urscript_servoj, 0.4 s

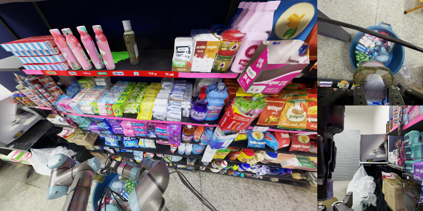R joints 146 -25 81 -237 -64 -180, 268 545 915, 14 99 1, 99 -14 0, 87. L joints 127 -109 136 -116 -90 33, 168 583 923, 0 0 -100, -7 100 0, 34. Camera 80 -16 1773, 69 16 -70, 15 -99 -8
servoj([2.5417, -0.4321, 1.4209, -4.1375, -1.1096, -3.1399]) # right
rq_move(2) # right
servoj([2.2092, -1.9041, 2.3651, -2.0303, -1.5687, 0.5692]) # left
rq_move(155) # left

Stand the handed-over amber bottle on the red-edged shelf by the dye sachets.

servoj([2.5347, -0.2736, 1.5110, -4.3804, -0.9012, -3.1393]) # right
rq_move(0) # right
rq_move(255) # left
